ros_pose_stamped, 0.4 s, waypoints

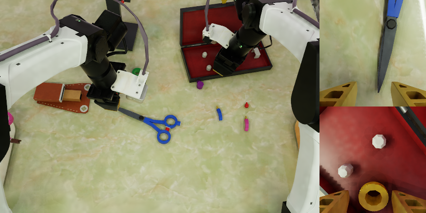R 461 -213 26, 10 21 -97, 87 -50 -1, 46. L 331 82 55, -4 -23 -97, -96 28 -2, 36. Camera 2 3 707, 42 -4 -91, -2 -100 4
right_pose: {position: {x: 0.4605, y: -0.2129, z: 0.0256}, orientation: {x: -0.860, y: -0.496, z: -0.099, w: 0.065}}
right_gripper: {position: 0.0456}
left_pose: {position: {x: 0.3308, y: 0.0822, z: 0.0547}, orientation: {x: 0.596, y: -0.794, z: 0.079, w: 0.088}}
left_gripper: {position: 0.0359}

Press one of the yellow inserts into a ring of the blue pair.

right_pose: {position: {x: 0.4625, y: -0.2129, z: 0.0288}, orientation: {x: -0.860, y: -0.496, z: -0.106, w: 0.063}}
right_gripper: {position: 0.0411}
left_pose: {position: {x: 0.3305, y: 0.0823, z: 0.0545}, orientation: {x: 0.596, y: -0.794, z: 0.079, w: 0.088}}
